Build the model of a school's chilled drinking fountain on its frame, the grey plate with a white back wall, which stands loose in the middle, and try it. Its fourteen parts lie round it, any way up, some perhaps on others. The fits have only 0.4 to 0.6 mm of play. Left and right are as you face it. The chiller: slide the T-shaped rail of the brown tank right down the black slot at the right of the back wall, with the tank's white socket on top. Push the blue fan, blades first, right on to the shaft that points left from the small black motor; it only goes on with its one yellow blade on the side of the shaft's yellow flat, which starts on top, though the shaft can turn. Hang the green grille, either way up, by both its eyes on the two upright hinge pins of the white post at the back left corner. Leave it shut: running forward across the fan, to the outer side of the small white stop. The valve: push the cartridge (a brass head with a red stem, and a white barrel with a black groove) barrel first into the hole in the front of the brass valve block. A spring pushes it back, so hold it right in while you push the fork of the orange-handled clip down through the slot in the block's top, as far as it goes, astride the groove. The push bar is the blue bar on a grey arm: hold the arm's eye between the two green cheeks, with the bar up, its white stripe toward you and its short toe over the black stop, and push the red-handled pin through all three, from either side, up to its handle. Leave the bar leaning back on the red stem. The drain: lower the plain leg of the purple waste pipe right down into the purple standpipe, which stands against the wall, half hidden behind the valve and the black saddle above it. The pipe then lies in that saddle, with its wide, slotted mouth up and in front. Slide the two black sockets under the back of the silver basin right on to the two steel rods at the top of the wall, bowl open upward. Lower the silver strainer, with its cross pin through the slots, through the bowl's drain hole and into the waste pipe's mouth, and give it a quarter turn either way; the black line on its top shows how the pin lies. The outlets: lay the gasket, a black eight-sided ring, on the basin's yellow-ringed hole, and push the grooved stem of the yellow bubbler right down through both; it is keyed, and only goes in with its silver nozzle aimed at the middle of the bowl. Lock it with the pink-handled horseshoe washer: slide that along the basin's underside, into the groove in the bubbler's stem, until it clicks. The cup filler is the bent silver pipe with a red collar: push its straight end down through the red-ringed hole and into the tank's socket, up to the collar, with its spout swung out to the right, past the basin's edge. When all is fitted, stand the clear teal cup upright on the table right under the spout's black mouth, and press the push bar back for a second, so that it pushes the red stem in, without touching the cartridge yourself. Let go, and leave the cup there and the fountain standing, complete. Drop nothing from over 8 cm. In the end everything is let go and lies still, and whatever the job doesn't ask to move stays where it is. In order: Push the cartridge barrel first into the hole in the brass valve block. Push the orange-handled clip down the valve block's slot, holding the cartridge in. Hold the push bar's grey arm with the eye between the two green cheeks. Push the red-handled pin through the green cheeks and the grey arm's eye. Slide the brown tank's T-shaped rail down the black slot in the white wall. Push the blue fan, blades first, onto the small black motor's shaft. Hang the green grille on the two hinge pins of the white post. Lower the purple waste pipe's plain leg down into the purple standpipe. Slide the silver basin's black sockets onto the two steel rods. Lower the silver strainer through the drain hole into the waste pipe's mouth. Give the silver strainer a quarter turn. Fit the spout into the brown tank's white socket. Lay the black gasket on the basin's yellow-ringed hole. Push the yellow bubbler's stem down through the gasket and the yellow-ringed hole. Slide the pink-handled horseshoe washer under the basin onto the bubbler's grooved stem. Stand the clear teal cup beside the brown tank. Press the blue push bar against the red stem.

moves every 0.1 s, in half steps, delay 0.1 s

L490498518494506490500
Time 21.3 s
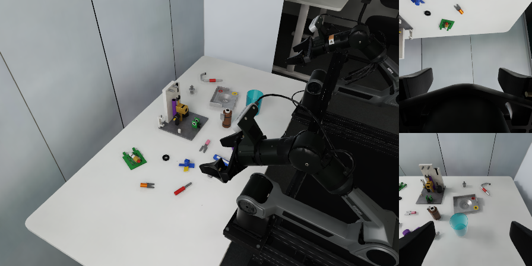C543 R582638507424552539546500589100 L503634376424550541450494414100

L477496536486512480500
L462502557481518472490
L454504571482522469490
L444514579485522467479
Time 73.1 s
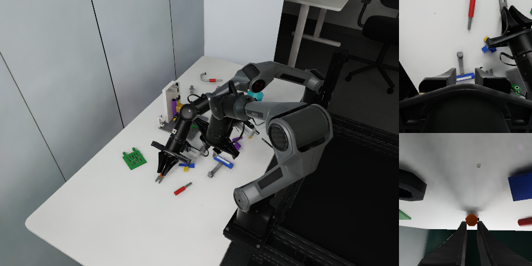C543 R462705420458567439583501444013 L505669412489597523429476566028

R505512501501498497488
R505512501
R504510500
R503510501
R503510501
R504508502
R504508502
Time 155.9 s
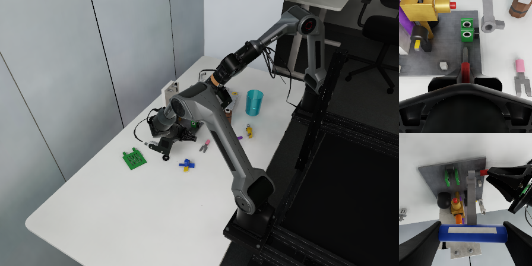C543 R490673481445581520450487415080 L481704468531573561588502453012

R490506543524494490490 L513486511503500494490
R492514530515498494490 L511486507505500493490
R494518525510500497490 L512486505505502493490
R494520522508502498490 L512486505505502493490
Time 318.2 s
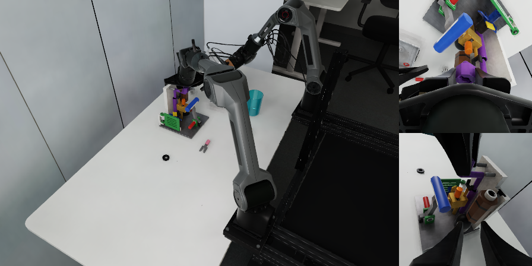C543 R496678512418545466448464578023 L481669496487587547403500475027

L497506502
L499514498
L498516497
L498516497
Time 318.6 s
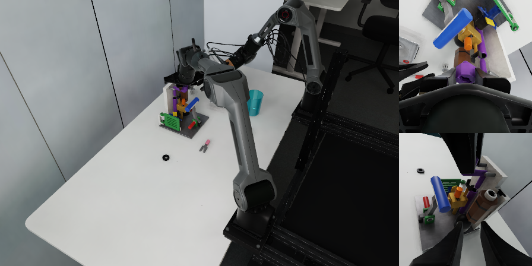C543 R496678512418545466448464578023 L481668497487587548403499475027

L498516497
L501516497
L501518497
L501518497
L501516497
L501514497
L501516497
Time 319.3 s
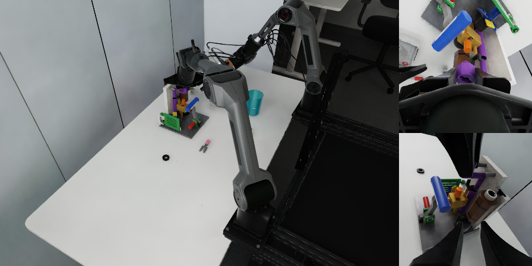C543 R496678512418545466448464578023 L481670497487587548403499475027

L501518497
L501514497
L502510499
L502506499
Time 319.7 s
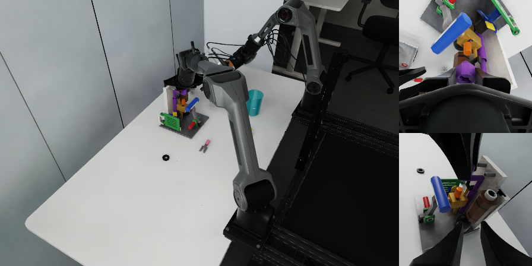C543 R496678512418545466448464578023 L481671497487587548403499475027

L502506499
L502506499
L502504499
L502504499
L502504499
L502504499
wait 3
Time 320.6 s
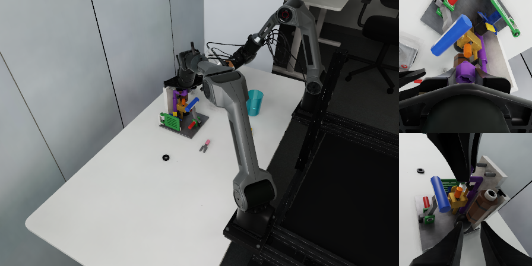C543 R496678512418545466448464578023 L481672497487587547403499475027

hold
L500506500
L500514500
L500520500
L500522500
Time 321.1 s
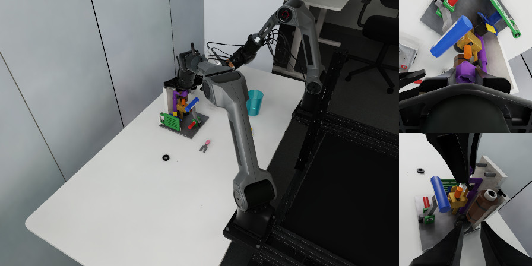C543 R496678512418545466448464578023 L481673497487587547403500475027

L500516500
L500508500
L501510497499498498490
L501516495496498498490
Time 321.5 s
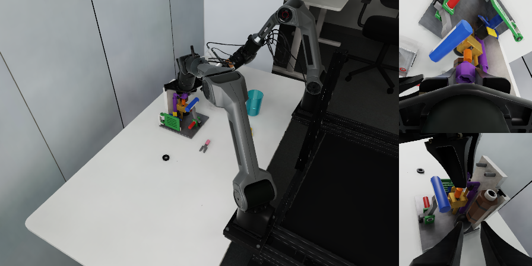C543 R496678512418545466448464578023 L481676497487587547403500475027

L503520494
L504524491494500497490
L504524491494500497490
L504522491494500497490
L502512496497500499490
L500500500500500500490
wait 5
L500500500500500500514
L499498503500500500510
L499498503500500500508
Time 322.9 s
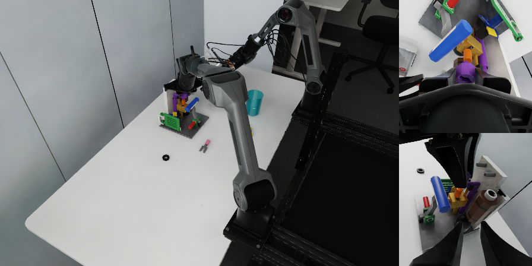C543 R496678512418545466448464578023 L481676497487587548403500475032

hold
L499496503
L499494503
L499494503
L500496500
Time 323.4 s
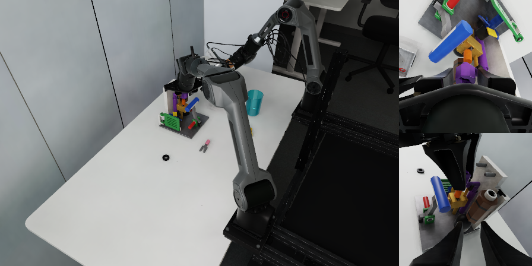C543 R496678512418545466448464578023 L481676497487587548403500475036

hold
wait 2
R503494501496510500500 L504486491
R507488500494522501500 L505470485
R512488505490532499500 L508456474
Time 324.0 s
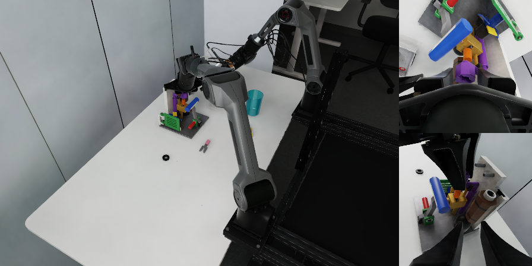C543 R496677513417545468451465580023 L481675497487587548403500475036

R516490507490536499500 L510448466
R517496513488542495500 L513448451499498498500
R520502518487546494500 L515450438
R527514522484550488500 L518452413500494500500
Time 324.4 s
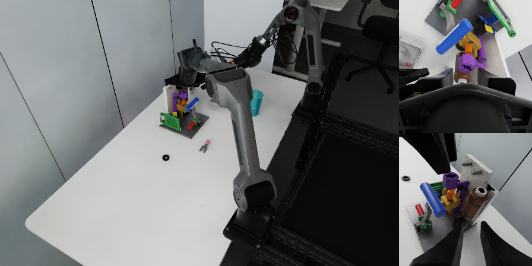C543 R497676513412544483468471590023 L482666492487587548403500475036

R531524526481554483500 L524450391500492500500
R542540524478558478500 L528456377503490501500
R552550521473562474500 L528460373504490502500
R563558512472558472500 L527474371505490504500
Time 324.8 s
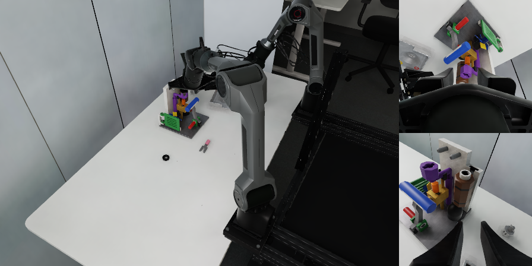C543 R502680517415552505495483598023 L488658474486587547404501471036

R568562505471554471500 L527484368505490504500
R566556498476544475500 L529498367505490504500
R563550493480536477500 L529506367505490504500
R548540495486524485500 L530518369506488506500
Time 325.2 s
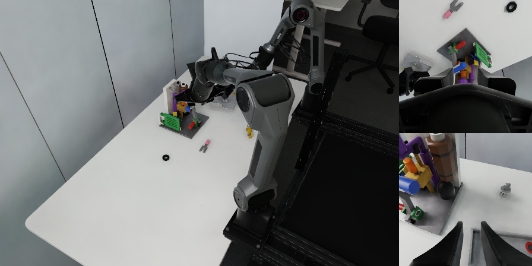C543 R512690517427566520523497597023 L493655451483586548406501466036

R535532496491514489500 L530528373506488506500
R521520497496506493500 L531538375506488506500
R514514496 L532546380507488505500
R511510496 L529548395507490505500
